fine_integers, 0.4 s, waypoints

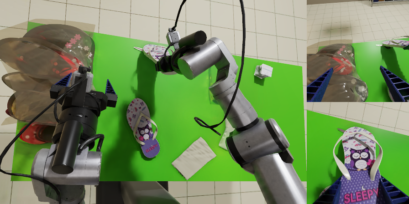R 538 -58 137, 29 7 -96, 22 -98 0, 71. L 441 228 274, 81 -12 -57, -15 -99 -1, 103. Camera 298 196 883, 12 -25 -96, -3 -97 25
53839,-5809,13746,-30551,-3350,-4577,7081,44106,22799,27396,27280,-2148,14216,10340

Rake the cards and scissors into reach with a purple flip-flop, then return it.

49261,-6859,15024,-30885,-3310,-2821,2984,44106,22799,27396,27280,-2148,14216,10340
